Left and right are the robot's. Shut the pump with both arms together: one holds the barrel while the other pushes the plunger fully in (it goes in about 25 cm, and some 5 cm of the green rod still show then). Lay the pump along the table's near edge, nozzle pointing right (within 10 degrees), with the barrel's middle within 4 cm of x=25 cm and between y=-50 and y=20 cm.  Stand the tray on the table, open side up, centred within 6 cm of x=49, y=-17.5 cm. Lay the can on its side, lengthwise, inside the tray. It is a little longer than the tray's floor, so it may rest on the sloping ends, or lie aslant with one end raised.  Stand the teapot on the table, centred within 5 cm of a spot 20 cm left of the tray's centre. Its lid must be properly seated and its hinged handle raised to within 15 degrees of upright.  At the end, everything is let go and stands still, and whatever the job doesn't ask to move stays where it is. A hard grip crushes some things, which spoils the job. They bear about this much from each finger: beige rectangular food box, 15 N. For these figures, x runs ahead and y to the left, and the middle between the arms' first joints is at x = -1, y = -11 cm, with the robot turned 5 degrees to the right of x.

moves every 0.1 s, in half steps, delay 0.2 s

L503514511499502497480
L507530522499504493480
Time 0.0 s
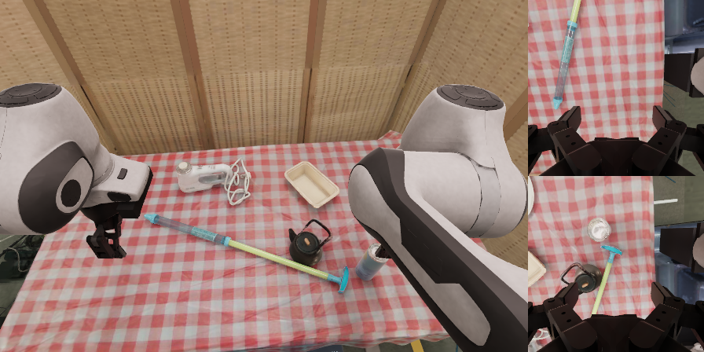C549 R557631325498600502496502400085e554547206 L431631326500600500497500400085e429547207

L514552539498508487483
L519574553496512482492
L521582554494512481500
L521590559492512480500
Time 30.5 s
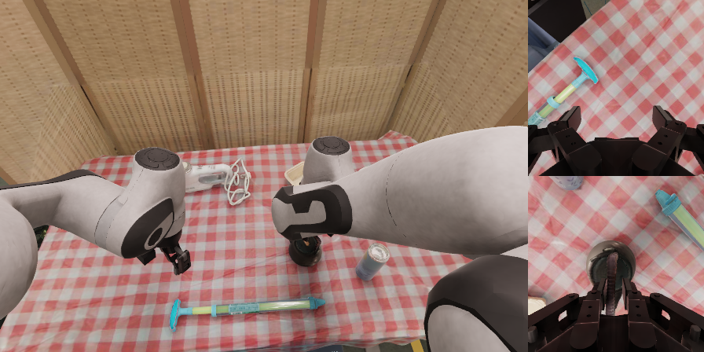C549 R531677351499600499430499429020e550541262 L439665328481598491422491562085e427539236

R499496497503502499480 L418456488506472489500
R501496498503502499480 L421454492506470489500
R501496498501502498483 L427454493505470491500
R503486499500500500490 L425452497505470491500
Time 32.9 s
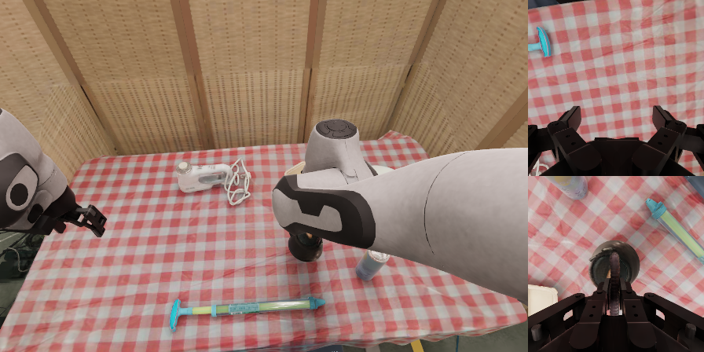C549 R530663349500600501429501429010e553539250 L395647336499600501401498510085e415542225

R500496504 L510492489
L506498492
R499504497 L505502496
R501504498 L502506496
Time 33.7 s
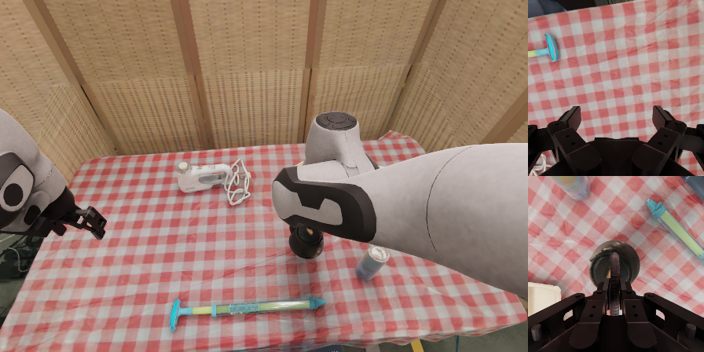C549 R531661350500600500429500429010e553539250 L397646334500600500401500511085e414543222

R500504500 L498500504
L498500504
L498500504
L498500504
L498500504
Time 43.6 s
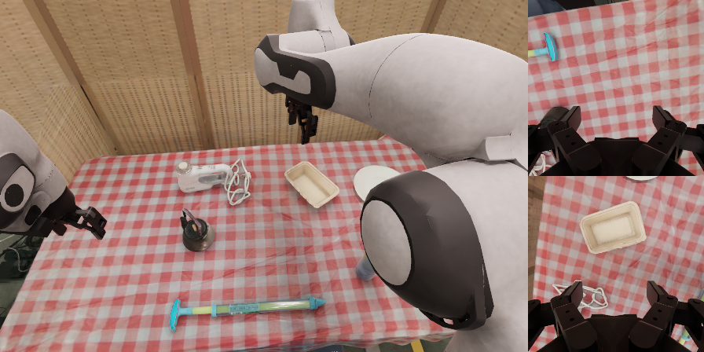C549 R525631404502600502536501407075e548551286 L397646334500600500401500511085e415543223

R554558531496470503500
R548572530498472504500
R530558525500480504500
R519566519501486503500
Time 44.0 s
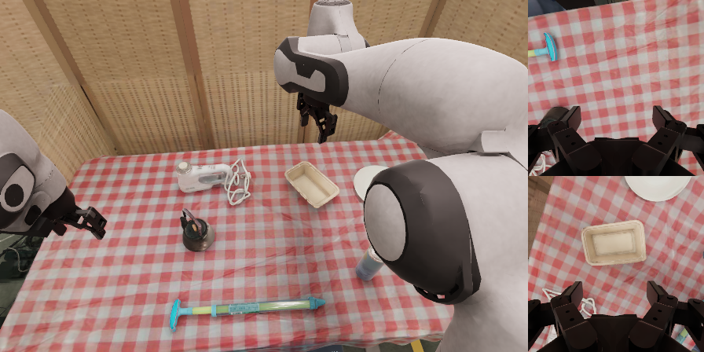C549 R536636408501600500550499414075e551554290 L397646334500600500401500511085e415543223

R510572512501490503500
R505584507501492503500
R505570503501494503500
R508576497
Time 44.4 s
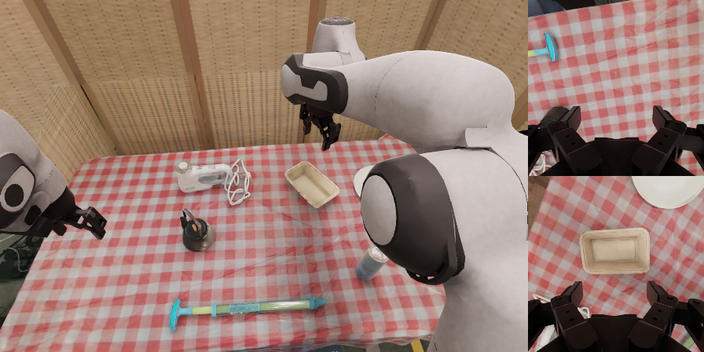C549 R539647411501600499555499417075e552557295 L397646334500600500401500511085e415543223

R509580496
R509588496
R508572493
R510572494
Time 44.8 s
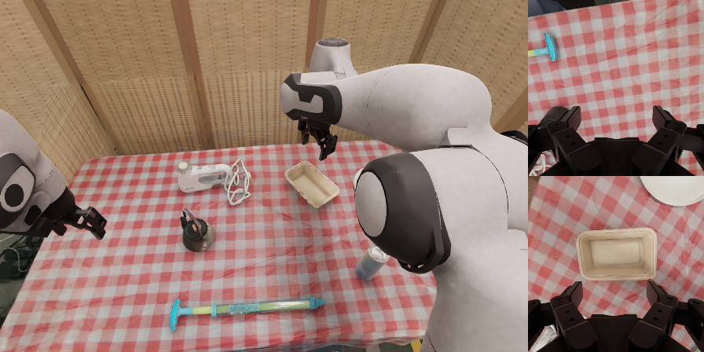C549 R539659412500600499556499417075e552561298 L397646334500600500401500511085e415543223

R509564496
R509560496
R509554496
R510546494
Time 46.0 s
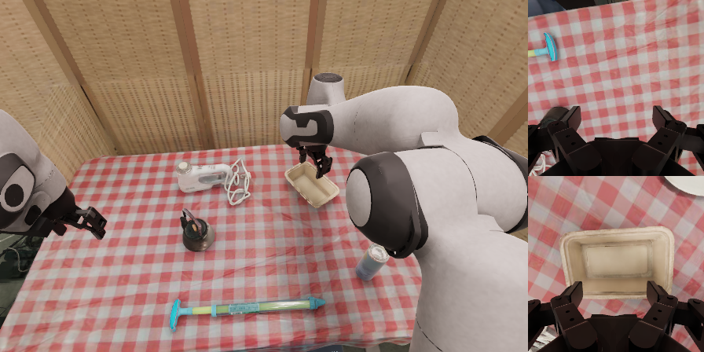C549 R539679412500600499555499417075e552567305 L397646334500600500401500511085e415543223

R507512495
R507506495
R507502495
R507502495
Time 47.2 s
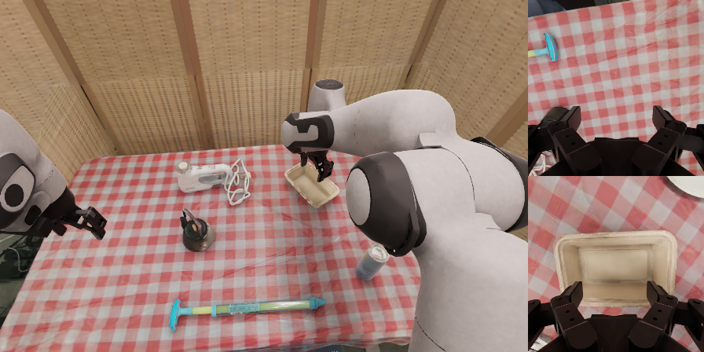C549 R541683412500600500557500418075e552568305 L397646334500600500401500511085e415543223

R497496496
hold
hold
hold
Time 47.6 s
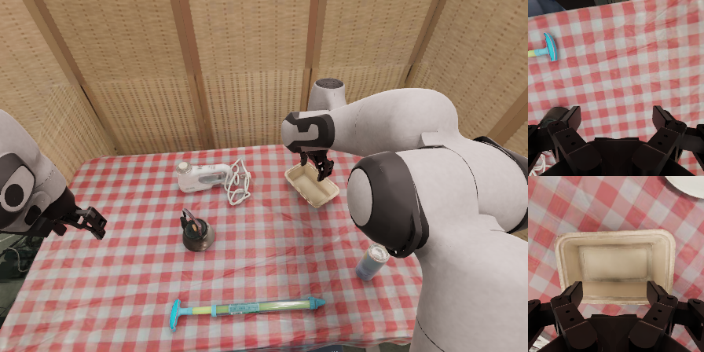C549 R541681412500600500557500418075e552567305 L397646334500600500401500511085e415543223

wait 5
R498522499500498500500
R498540495
R500568491500494500500
R498590490500492500500
R498596495500492500500
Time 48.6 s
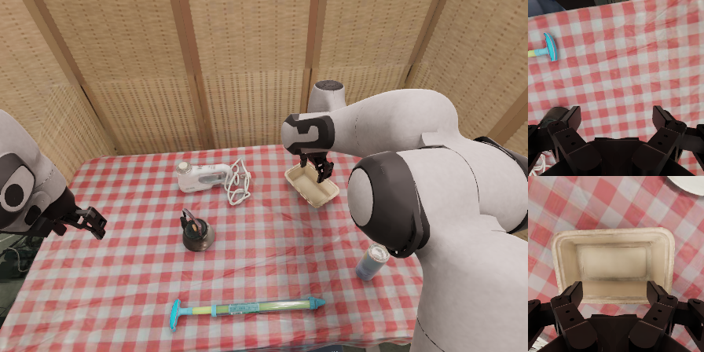C549 R540683410500600500558500418075e552567305 L397646334500600500401500511085e415543223

R500594500
R499582506
R501570512
R496554507
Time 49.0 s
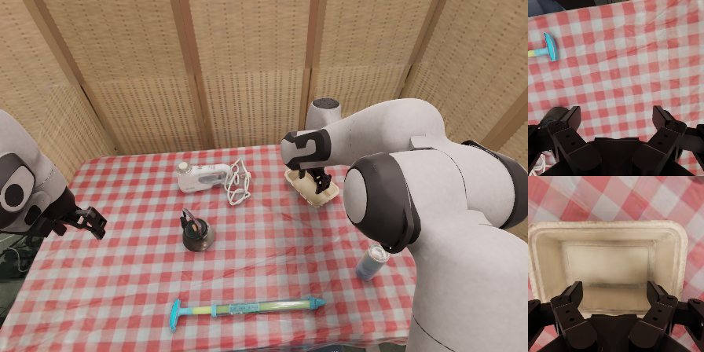C549 R540696408500600499560499420075e552571308 L397646334500600500401500511085e415543223

R490540502
R480526494
R472516485
R462510473
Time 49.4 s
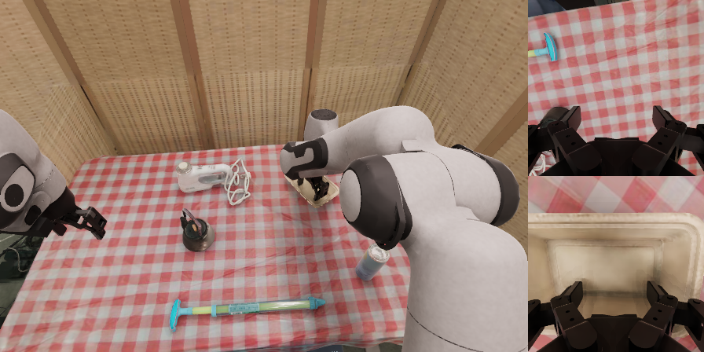C549 R539703407500600499560499420075e552574310 L397646334500600500401500511085e415543223

R456506463
R447502447
R440496437
R437494431
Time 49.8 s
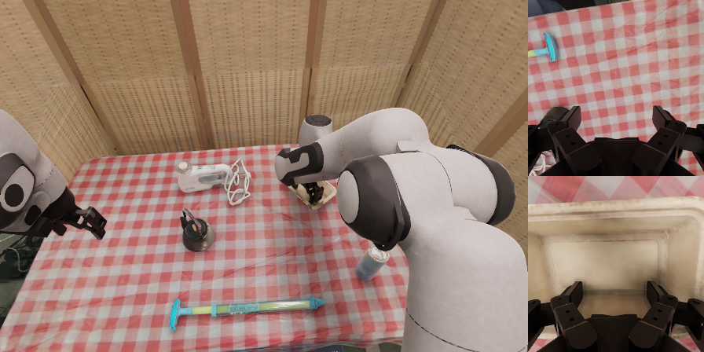C549 R534705404498600499561500421075e551574310 L397646334500600500401500511085e415543223

R437492426
R440492425
R442492426
R442492426
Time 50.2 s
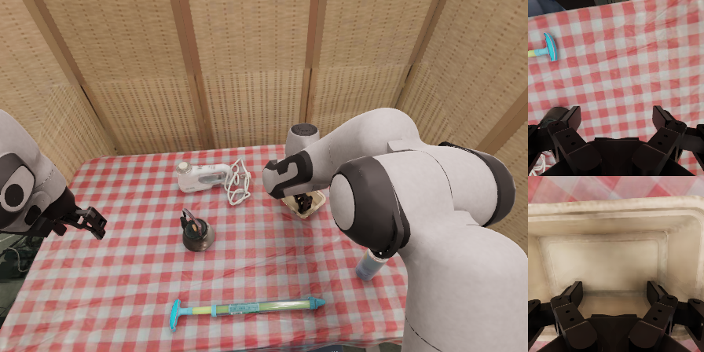C549 R525706396498600499562500421075e547570307 L397646334500600500401500511085e415543223

R441492428502504496500
R442492429502504496500
R442492431504504497500
R442494431
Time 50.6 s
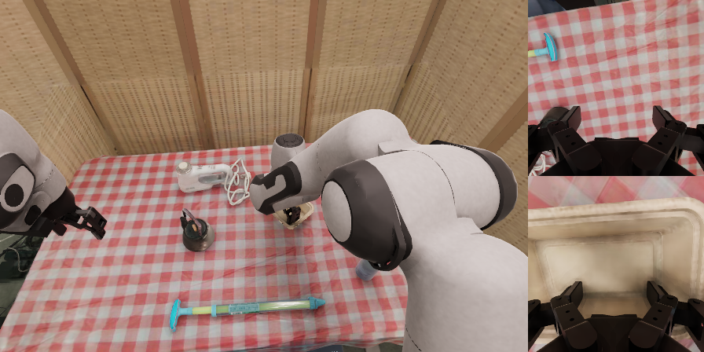C549 R514705384499600499562500421075e543566302 L397646334500600500401500511085e415543223

R442494431
R442494431
R441494433
R448494441
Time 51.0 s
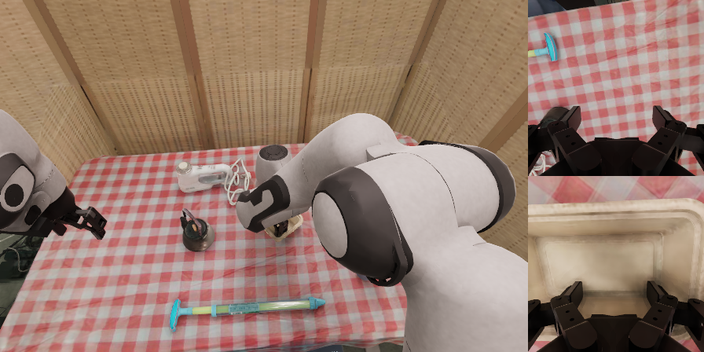C549 R505705375499600499562500421075e539563299 L397646334500600500401500511085e415543223

R453494448
R472494467
R488494485
R505476503
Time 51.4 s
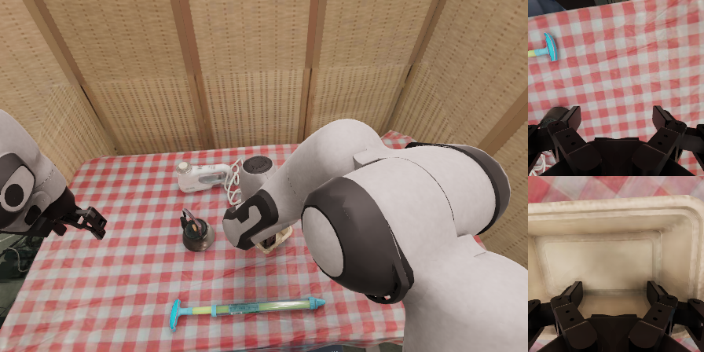C549 R495705364499600499562500422075e536560295 L397646334500600500401500511085e415543223

R515458515
R519418519
R525384518
R538364502500506491510
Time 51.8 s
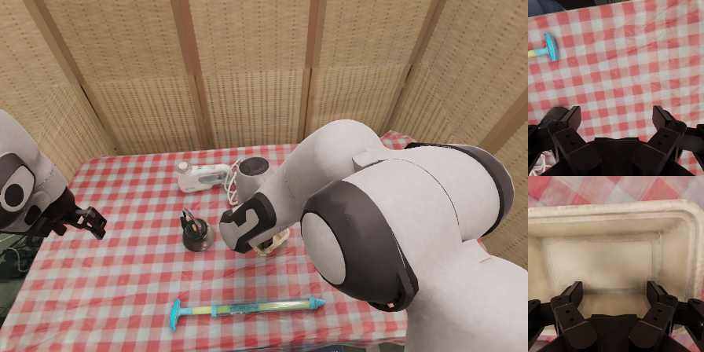C549 R494703364499600501562501421075e535558292 L397646334500600500401500511085e415543223

R549354485504506484510
R565390462509510475507
R582428448514512469500
R576464445513514471500
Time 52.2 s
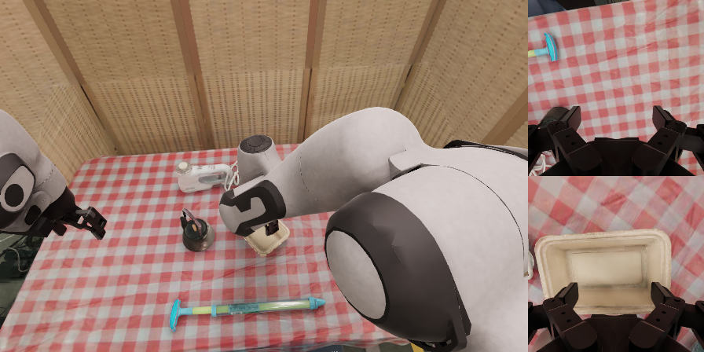C549 R498685366503600503561501420085e539551283 L397646334500600500401500511085e415543223

R578484442514514469500
R582488444515516467500
R570488453513514471500
R573484455516516470500
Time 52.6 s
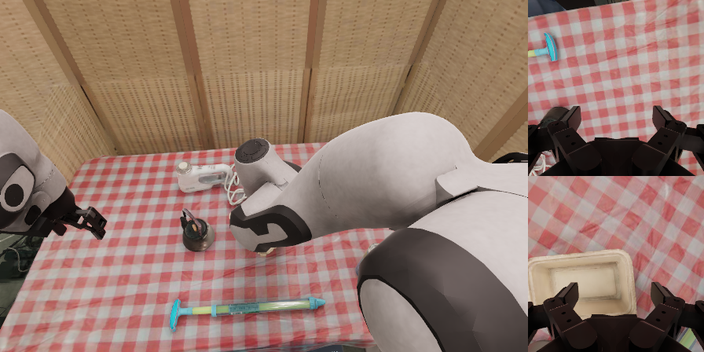C549 R510679359519598511557498418084e542545272 L397646334500600500401500511085e415543223

R578480455518516466500
R570478462518514471500
R573478459519516469500
R577476457519516467500
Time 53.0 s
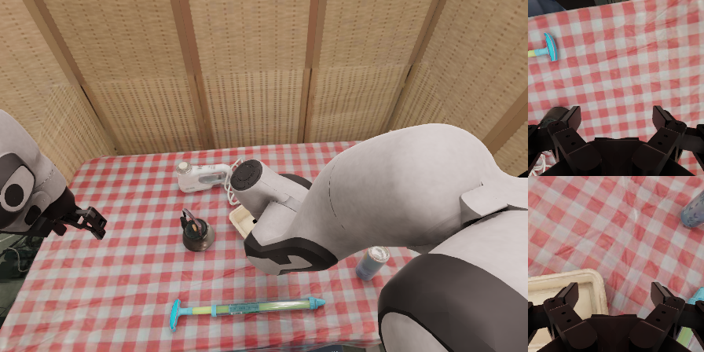C549 R520679353534592516553495415084e544543267 L397646334500600500401500511085e415543223

R570478462518514471500
R573478459519514469500
R578476460522516466500
R568476466520514470500
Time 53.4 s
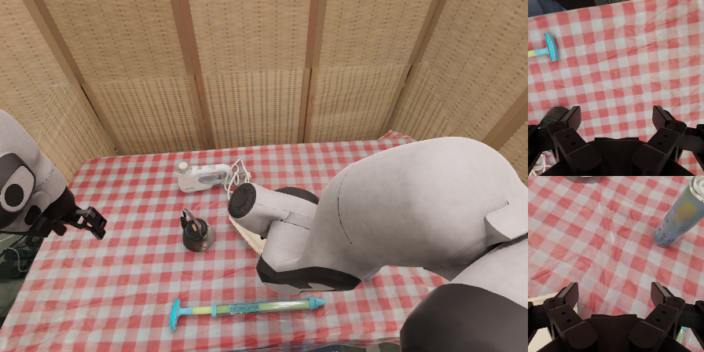C549 R531678346549585521548494412084e545542262 L397646334500600500401500511085e415543223

R570476462521514468500
R571476460522514466500
R563476466520512470500
R557478469519510472500
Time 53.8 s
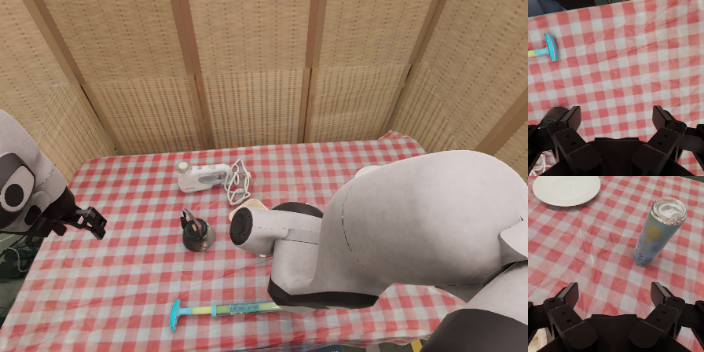C549 R542676340563574525542495409084e546541260 L397646334500600500401500511085e415543223

R550478474518510475500
R544476480518508478500
R535478485516508482500
R529478488515506485500
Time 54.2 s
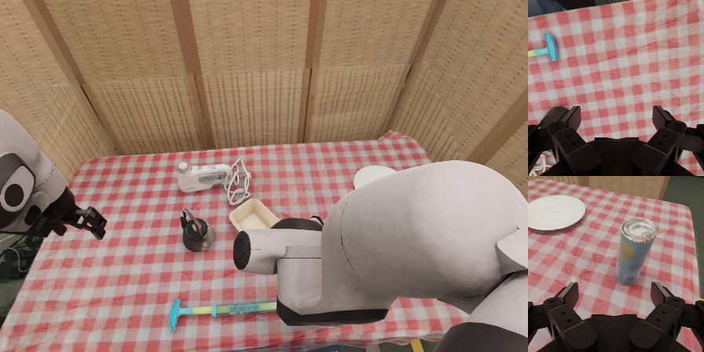C549 R551675335573563526537495407084e546541259 L397646334500600500401500511085e415543223

R519480494511504488500
R515480497510504489500
R513482498510504489500
R514482499510504489500
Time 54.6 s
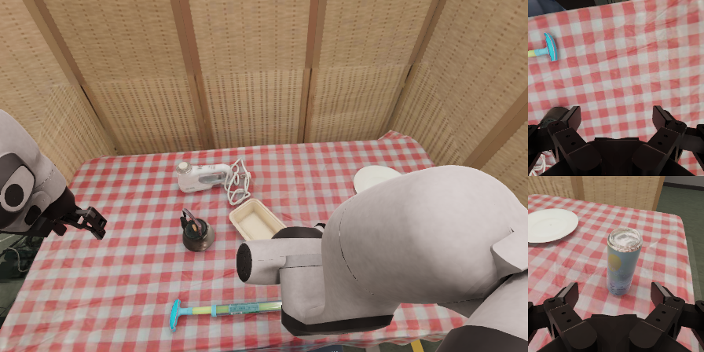C549 R556675332577557527535497406084e545541259 L397646334500600500401500511085e415543223

R515482497511504488500
R515484497511504488500
R510484498509504491500
R504488502508502493500
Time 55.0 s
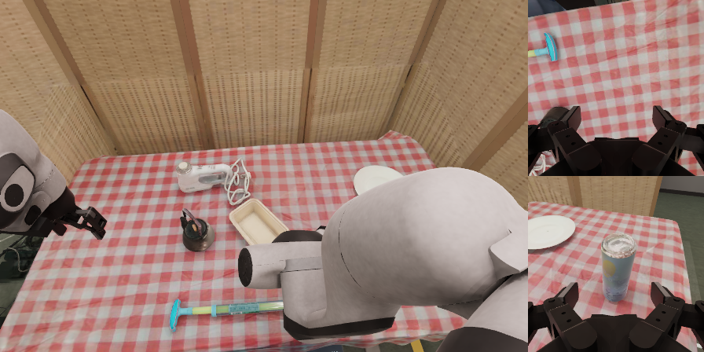C549 R558674330580554527534497406084e545541258 L397646334500600500401500511085e415543223

R499488506507502495500
R498488508507502495500
R498488508507502495500
R498488508507502495500
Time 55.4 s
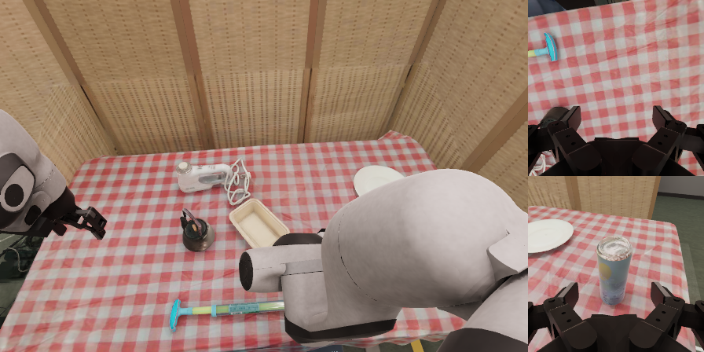C549 R559674330581553527533498406084e545541258 L397646334500600500401500511085e415543223

R498490508505502496500
R498494508
R498496508
R501500507
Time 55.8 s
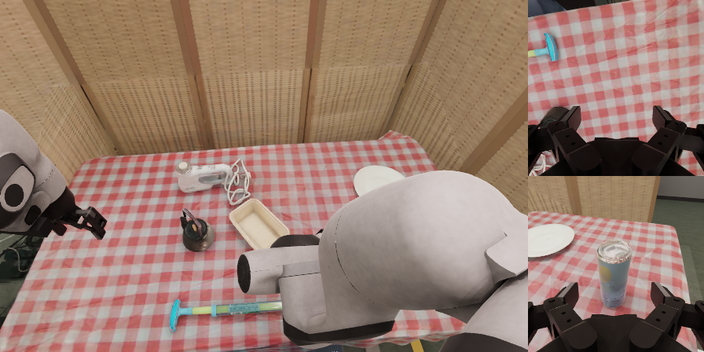C549 R559673330582550529533500406084e545541258 L397646334500600500401500511085e415543223

R500502504
R501504503
R500504500
R498504499
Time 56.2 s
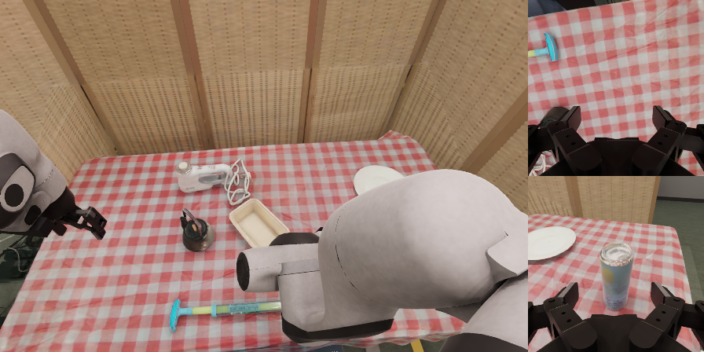C549 R559672331582550529533501405084e545541258 L397646334500600500401500511085e415543223

R499504497
hold
hold
hold
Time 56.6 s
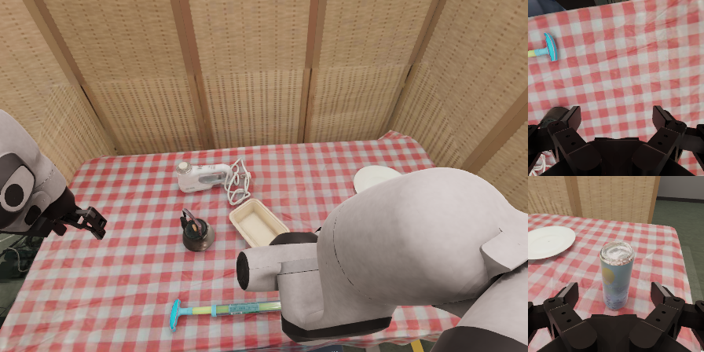C549 R559672331582550528533500405084e545541259 L397646334500600500401500511085e415543223

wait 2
R514508503
R529516509
R549528514
R561540521
R566548521
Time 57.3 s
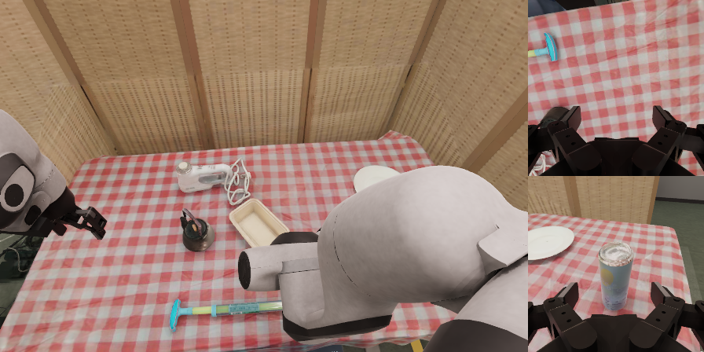C549 R561673331583549528532499405084e545541260 L397646334500600500401500511085e415543223

R564554520
R553550519501500507500
R544544519501498507500
R532536517501498507500
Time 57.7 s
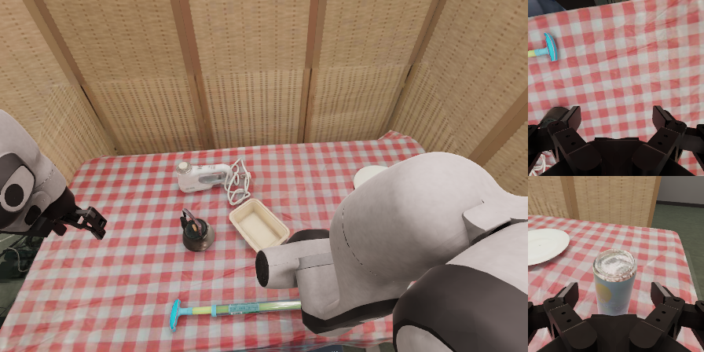C549 R571677334584548527532498405084e545542266 L397646334500600500401500511085e415543223

R524530515501498507500
R517526511501498507500
R515526510503498508500
R510522507503498508500
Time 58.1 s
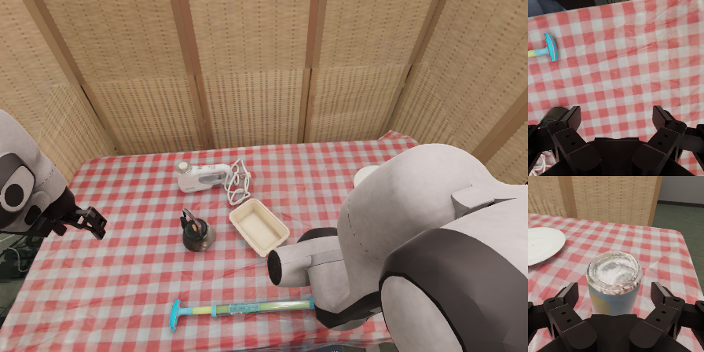C549 R576680335584548527532498405084e545544270 L397646334500600500401500511085e415543223

R506518505501500507500
R503516504501500507500
R500514504501498507500
R501514503501498507460
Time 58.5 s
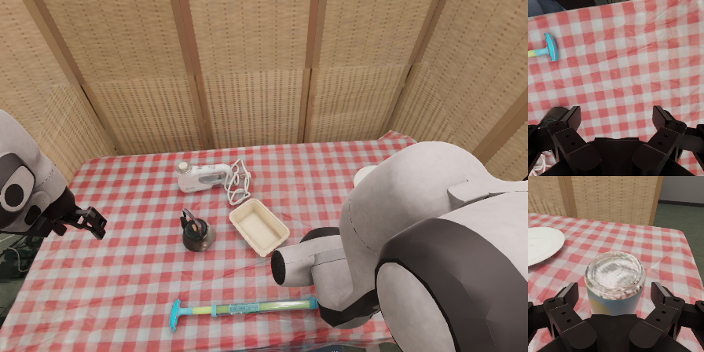C549 R578682336583548527532498405084e545544272 L397646334500600500401500511085e415543223

R501514503501498507460
R502512501502500505460
R503508499501500503460
R500504500502500501460
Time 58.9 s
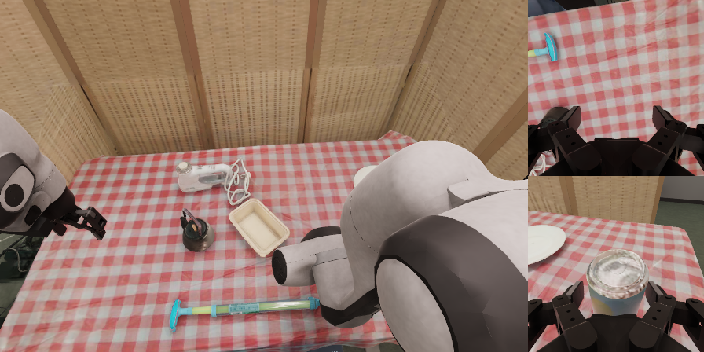C549 R578683337582549528533499405068e546545272 L397646334500600500401500511085e415543223

R498502499500500500460
R496500500500500500460
R496498498500498500460
R498498499500500500460
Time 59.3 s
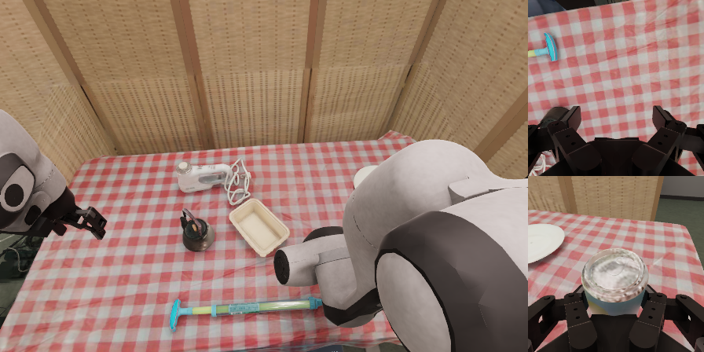C549 R578684337582550528532500405050e546545273 L397646334500600500401500511085e415543223

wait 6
R496476500497498501490
R492456503
R474448511484486505490
R457440518473478508490
R442448524465470511490
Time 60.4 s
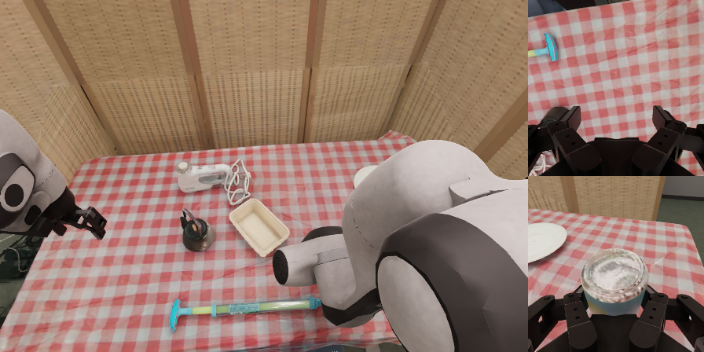C549 R577683337581551529534499406049e546544271 L397646334500600500401500511085e415543223

R437456526460468511490
R434466526459466510490
R434474531458464512490
R432478534458464512490
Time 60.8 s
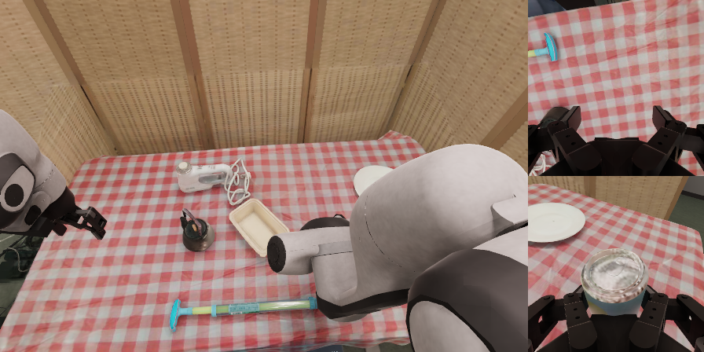C549 R568679341574560530547486413049e548542264 L397646334500600500401500511085e415543223

R431480536458464512490
R431480536458464512490
R430482538458462512490
R429482537458462512490
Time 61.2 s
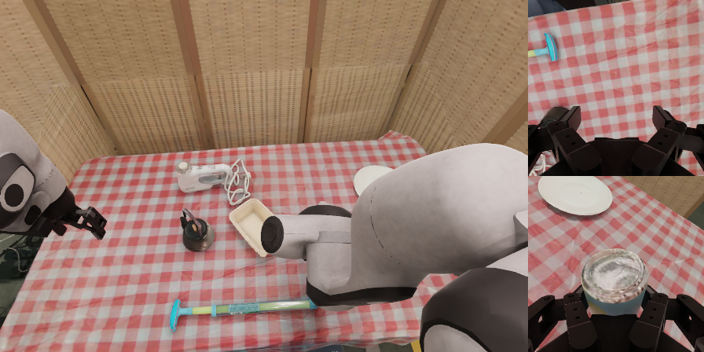C549 R559678344566570529561474425049e549541262 L397646334500600500401500511085e415543223

R428484539458462512490
R427486541456462511490
R424490541456462511490
R423494543456460511490
